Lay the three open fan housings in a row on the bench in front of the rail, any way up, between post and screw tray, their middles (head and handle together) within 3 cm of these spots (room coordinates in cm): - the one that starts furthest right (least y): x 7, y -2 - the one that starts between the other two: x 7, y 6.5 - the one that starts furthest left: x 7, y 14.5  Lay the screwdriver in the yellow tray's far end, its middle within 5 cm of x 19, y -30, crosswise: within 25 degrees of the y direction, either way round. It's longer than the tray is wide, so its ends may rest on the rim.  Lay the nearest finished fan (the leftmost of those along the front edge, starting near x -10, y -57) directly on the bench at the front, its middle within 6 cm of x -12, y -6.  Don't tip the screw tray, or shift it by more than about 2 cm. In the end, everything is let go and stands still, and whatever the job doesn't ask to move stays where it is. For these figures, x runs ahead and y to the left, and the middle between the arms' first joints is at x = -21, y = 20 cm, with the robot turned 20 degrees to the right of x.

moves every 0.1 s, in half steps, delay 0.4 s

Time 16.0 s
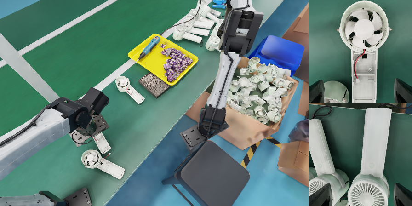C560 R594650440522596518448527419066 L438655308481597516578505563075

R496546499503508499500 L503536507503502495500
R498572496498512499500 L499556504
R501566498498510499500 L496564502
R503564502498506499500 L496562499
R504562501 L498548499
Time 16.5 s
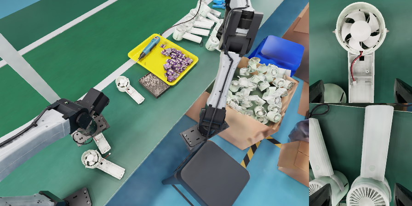C560 R594656440522596518447527420066 L439658309483597519578502562075

R505560496494502498500 L498540499
R506546495494500498500 L498528499
R507532497 L501520498
R505520496 L503510499
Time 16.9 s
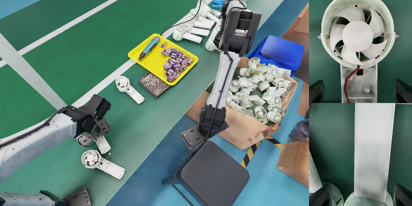C560 R594666442522596519444529422066 L438669310483597519578502562075

R505512496 L503504499
R506510495
R505508496
R505510496
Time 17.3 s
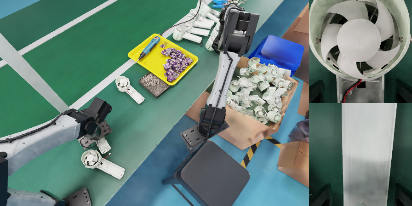C560 R594671442522596518444528422066 L437673310482597518578503562075

R505510496 L504500501
R505510496
R505510496
R506510495
R505508496
R505504496
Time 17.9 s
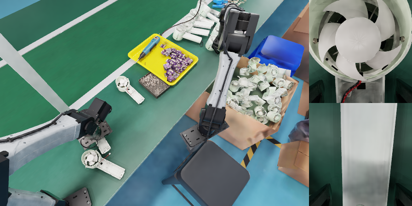C560 R594671441522596518444527422066 L437673310483597518579502562075

R507502497
R507502497
R506502499
R506502499
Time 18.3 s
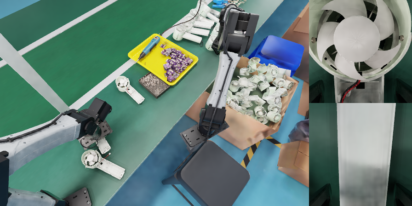C560 R594672441522596517444527422066 L438673310484597518579502562075

R506502499
R506502499
R506500499
R506500499
R506498499
R506498499
R506498499
R506498499
R506498499
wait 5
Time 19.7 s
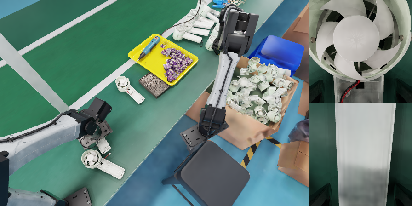C560 R594672441523596517444527422066 L438673310484597518579502562075

R499498502500500500460 L500498500500500500460
R499500502500500500460 L500498500500500500460
R498500499500500500460 L500498500500500500460
R497500501502500501462 L500498500500500500461
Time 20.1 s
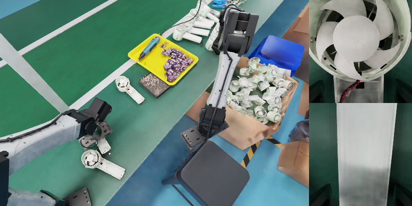C560 R594672441523596517444527422066 L438673310484597518579502562075

R498500499502500501462 L500498500502500501462
R498500499501500503462 L500498500502500501462
hold
R497458508507500500490 L504476512507500497490
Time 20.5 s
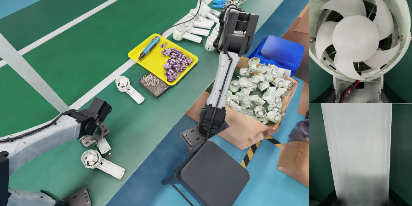C560 R595672441524596517444527422039 L438673310484597518579502562039

R496416517514500497490 L509452526513500495490
R478394493511490498490 L510436524513500495490
R462372474513482499490 L511426527513500495490
R430376440516464498490 L513428531509498497490
R400396415516450498490 L512432535504496498490
R383430401513438502490 L522434556504494498490
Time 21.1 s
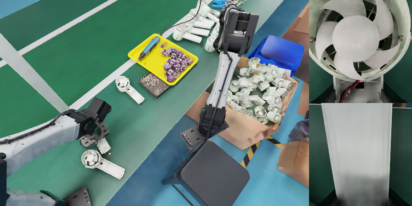C560 R594671439523597513444524420039 L438670310484597519579501562039

R380458396509434504490 L530440576507490497490
R382470393508434506490 L535462591506486499490
R381472394508434506490 L535480591503484499490
R380472396511434505490 L533492593503484499490
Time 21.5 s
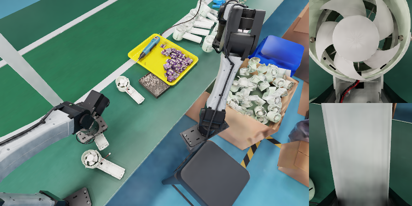C560 R585660427522596519458527413039 L439661312484597519579501562039

R380474396511434505490 L532496592503482499490
R381478394510436507490 L530496591503482499490
R384482394509436508490 L528498590504482501490
R383486391507438507490 L525502585504484501490
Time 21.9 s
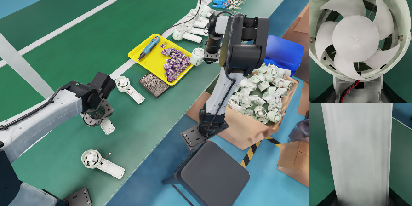C560 R564659404513596524493525403039 L445656328485597519576499565039

R384490387506438509490 L524508579504484501490
R385490385506440509490 L519518571503486502490
R389492383503444509490 L518526563503486502490
R391494387502448511490 L508540542501486503490
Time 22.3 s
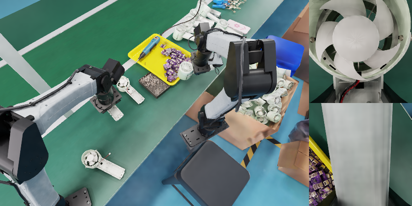C560 R546659385504596528527526407039 L451656341484597518571499570039

R399496390500454510490 L501552527499488504490
R415506398498462506490 L495554514498490506490
R426514406499468502490 L493554510499492504490
R448532431499478502490 L491550503498494506490
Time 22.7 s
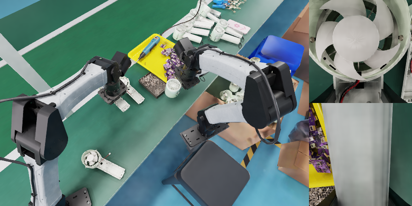C560 R526659365492596527560526425039 L454660350484597517568499573039

R462548452499484502490 L489550498495494507490
R485554475501494503490 L491548496495494507490
R496552485 L489544498497494505490
R502538494 L491536496497496505490
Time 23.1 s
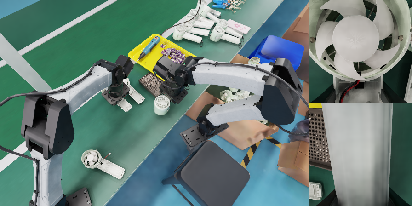C560 R511661349485596522579525443039 L455667351483597517566499575039

R501526496 L491532496497496505490
R498510496 L491528499497496505490
R498502496 L491524499497496505490
R495498497 L491522499498496506490
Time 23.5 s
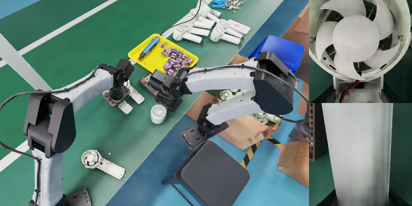C560 R510671347485597522581524446039 L454671351483597516566499575039

R495498497 L491520499498496506490
R495498497 L491520499498496506490
R495498497 L491520499497496505490
R495498497 L492520497497496505490
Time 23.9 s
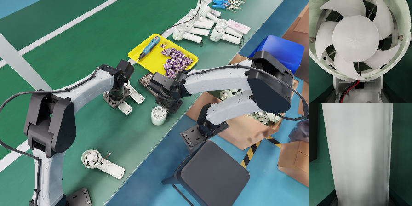C560 R510672346486597522581524446039 L454672351483597516566499575039

R497498498 L492520497497496505490
R495498497 L492520497497496505490
R497498498 L492520497497496505490
R497498498 L492520497497496505490
R495498497 L493516500498496506490
R495498497 L493510500
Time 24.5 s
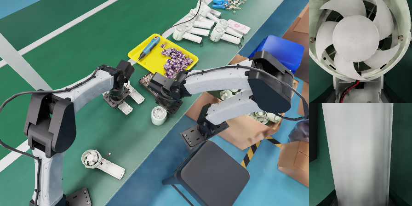C560 R510672346486597522581524446039 L454672351483597516566499575039

R495498497 L494510498
R497498498 L496510499
R497498498 L496510499
R495498497 L496510499
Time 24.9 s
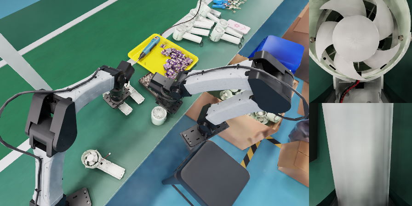C560 R510672346486596522581524446039 L454673351482597515565500576039

R495492497 L497510498499498502524
R497486498 L497510498499498502524
R495486497499502504523 L503470507506498499520
R494486498499500504523 L510430517511500495500
R482454502502500511520 L514388512512500496500
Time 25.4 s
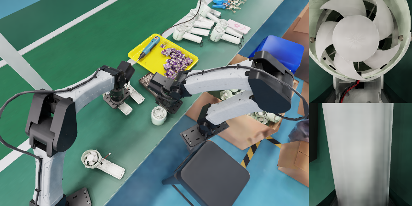C560 R510672346486596522581524446039 L454673351481597515565501576041

R472422505505500518500 L520350514516500494500
R470384501505494521500 L510324492517502492500
R477364491506488516500 L498308474520502489500
R468366461502462504500 L471336436517504490500
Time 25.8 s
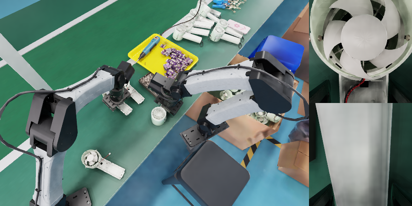C560 R512672346488597521581522445061 L453670350480597512564504576061

R452372438502436497500 L447374411514506490500
R423404414505420493500 L425422383506508495500
R407434395505414493500 L413454380502510494500
R402460385507414490506 L412466384502512494500
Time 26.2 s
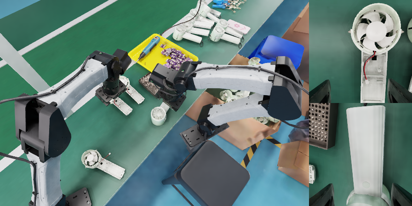C560 R510654343484596521583525450061 L451649344480597514564502577061

R405470384510416490506 L412466384503512492500
R402472385511416491505 L410466390505514493500
R404474386513416492500 L408470394505516493500
R401474386515414496500 L406474397503518495500
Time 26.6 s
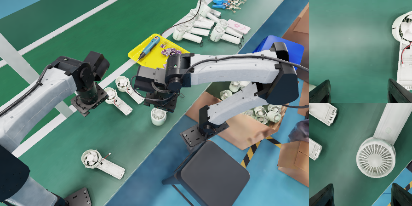C560 R496643325482597514598519494064 L435641324480597513564503577061

R402474385517412497500 L404476396502520494500
R401476386517410500505 L406478400501522496500
R401478386517408500505 L410480405501524496500
R408500401519412501505 L424484419498528496500
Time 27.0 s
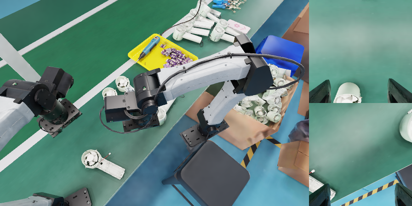C560 R480641305483598512591512539069 L416637306481597515563500577061

R411522410518414502500 L435486429498530496500
R442554446516436498500 L450486449499530497500
R466572475513456495500 L460482463504530498500
R486558495508474496500 L478492475502528494500
